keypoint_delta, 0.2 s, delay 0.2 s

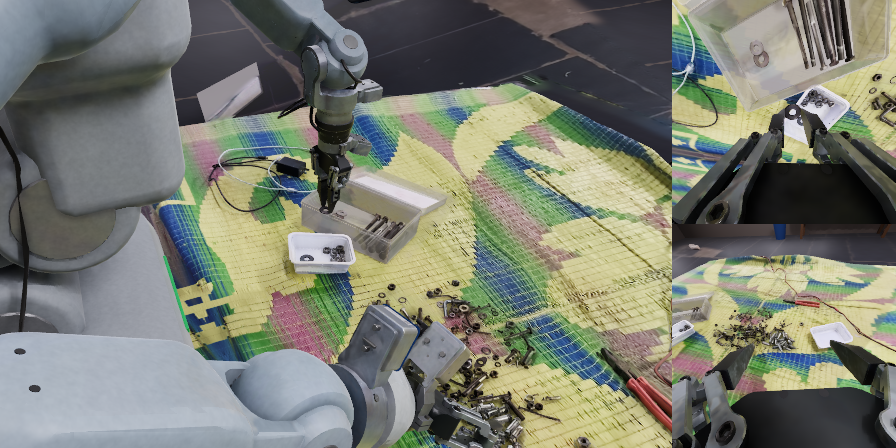R 142 575 470, 61 59 53, 65 2 -76, 101. L -20 702 1031, -8 100 0, 58 5 -81, 22. Camera 809, 0 59 81, 100 0 0

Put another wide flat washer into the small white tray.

L482510461492499503505500496
